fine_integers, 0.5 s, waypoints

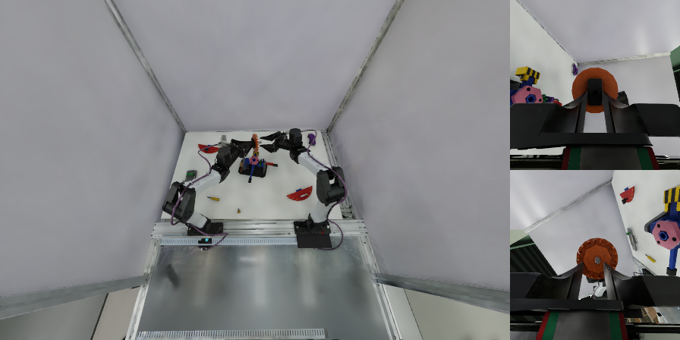R 423 -31 275, 46 87 -19, -43 3 -90, 42. L 409 37 274, 85 -53 -5, -4 -16 99, 29. Camera -146 2 970, 49 1 -87, -1 -100 -2
42287,-3135,27527,-15847,7598,-628,4169,40913,3690,27382,15406,7043,8971,2902

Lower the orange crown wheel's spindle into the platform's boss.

37136,-6453,25020,-16952,5423,-3226,4126,40927,3686,27587,15317,6973,9035,20
